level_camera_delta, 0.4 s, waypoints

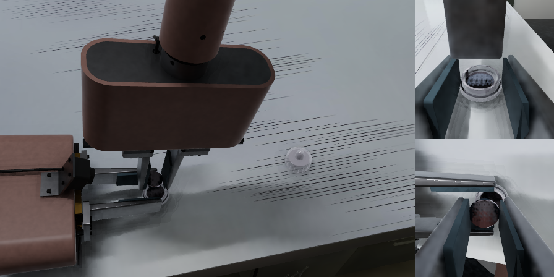R -54 380 221, -23 97 -5, 95 24 19, 18. L -66 408 217, 96 21 19, 20 -1 -98, 28. Camera 433, 0 82 57, 100 0 0

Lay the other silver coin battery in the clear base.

R500508497500500500497 L498499502501500500497
